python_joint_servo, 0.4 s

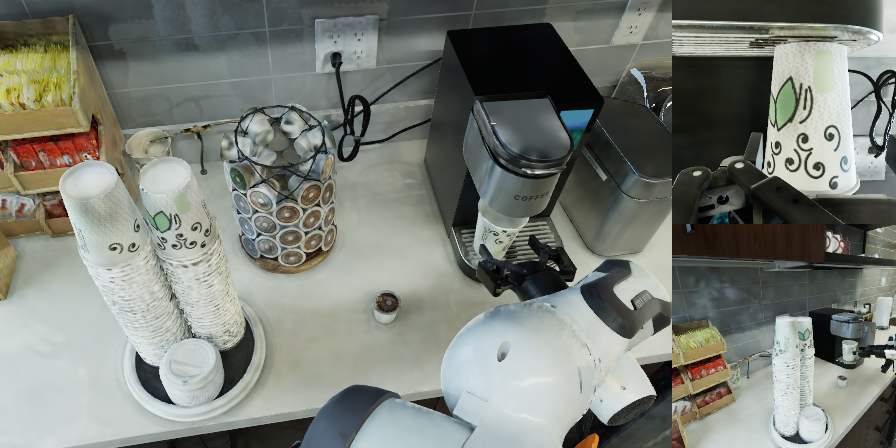R joints -13 31 -26 -109 122 120 -137, 692 -327 115, 95 18 -24, -18 98 1, 88. Camera 141 -7 865, 63 -3 -78, -4 -100 0
arm.servo_j([-0.226, 0.536, -0.454, -1.910, 2.128, 2.094, -2.391])
arm.gripper.move(0.088)

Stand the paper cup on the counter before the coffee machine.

arm.servo_j([-0.218, 0.659, -0.423, -1.752, 2.169, 2.143, -2.360])
